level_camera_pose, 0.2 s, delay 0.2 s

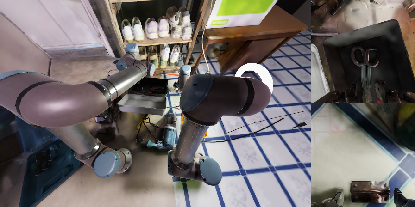R 224 757 541, 4 100 5, 74 0 -67, 87. L -158 616 561, -1 100 0, 40 0 92, 45. Camera 770, -2 88 47, 100 3 0
R556689385504600505574500433087 L460654390499600500540500592045

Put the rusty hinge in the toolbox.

R556691385504600505574500433048 L460654390499600500540501592045
